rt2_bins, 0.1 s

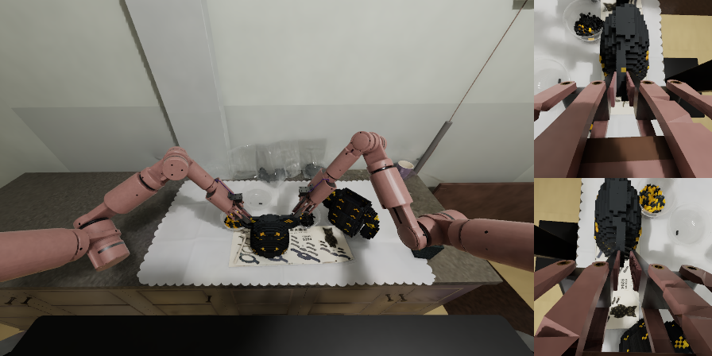R 484 -106 203, 0 44 -90, 100 2 1, 13. L 474 79 182, 1 -52 -85, -100 -1 0, 13. Base. Camera 58 0 746, 75 1 -66, 0 -100 -1

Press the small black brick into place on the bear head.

0 129 128 129 128 127 127 203 128 128 128 128 128 128 241 128 128 128
